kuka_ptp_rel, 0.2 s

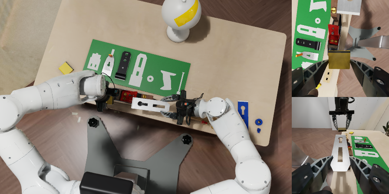R joints 8 -32 -41 -88 67 -19 53, 390 -113 166, -5 86 -51, 100 6 1, 50. L joints -34 -52 50 -109 -70 43 -31, 383 140 157, 3 -9 -100, -99 -16 -2, 58. Camera 163 -93 1413, 20 5 -98, 20 -98 -1

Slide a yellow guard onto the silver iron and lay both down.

R: GRIP(38.2)
L: PTP_REL {A1 0.42, A2 -3.05, A3 -2.38, A4 0.28, A5 -1.43, A6 0.79, A7 -0.04}
L: GRIP(46.0)
